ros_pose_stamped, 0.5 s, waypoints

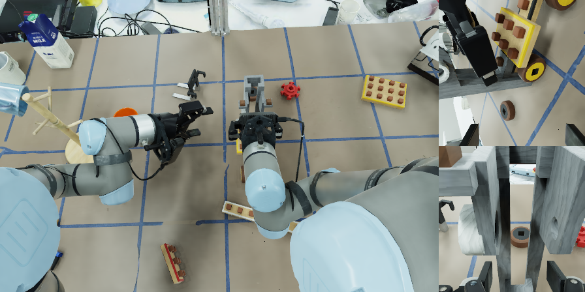R 584 -85 105, 87 0 -50, 0 -100 0, 59. L 572 47 113, 39 -75 -53, -26 46 -85, 87. Camera 177 -20 802, 42 4 -91, -2 -100 -5
right_pose: {position: {x: 0.5840, y: -0.0853, z: 0.1055}, orientation: {x: -0.865, y: 0.000, z: -0.501, w: 0.001}}
right_gripper: {position: 0.0595}
left_pose: {position: {x: 0.5722, y: 0.0473, z: 0.1126}, orientation: {x: -0.217, y: 0.847, z: -0.472, w: 0.112}}
left_gripper: {position: 0.0871}

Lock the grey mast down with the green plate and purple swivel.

right_pose: {position: {x: 0.5656, y: -0.0854, z: 0.1181}, orientation: {x: -0.865, y: 0.001, z: -0.502, w: 0.001}}
right_gripper: {position: 0.0593}
left_pose: {position: {x: 0.5722, y: 0.0473, z: 0.1124}, orientation: {x: -0.218, y: 0.847, z: -0.472, w: 0.111}}
left_gripper: {position: 0.0876}
